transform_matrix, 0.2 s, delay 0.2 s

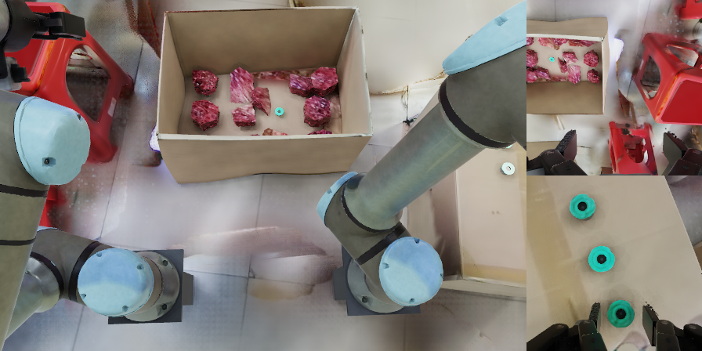R 377 -614 438, -15 7 -99, 46 89 -1, 47. L 368 322 814, 48 0 -88, 0 100 -1, 87. Camera -47 4 1377, 29 -1 -96, -4 -100 0
right matrix: -0.876 0.459 -0.148 0.377 0.454 0.888 0.070 -0.614 0.164 -0.006 -0.986 0.438; gripper: 0.047
left matrix: -0.879 -0.002 0.477 0.368 -0.005 1.000 -0.005 0.322 -0.477 -0.006 -0.879 0.814; gripper: 0.087

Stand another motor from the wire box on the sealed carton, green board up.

right matrix: -0.919 0.369 -0.138 0.389 0.365 0.929 0.056 -0.579 0.149 0.001 -0.989 0.491
left gripper: 0.088
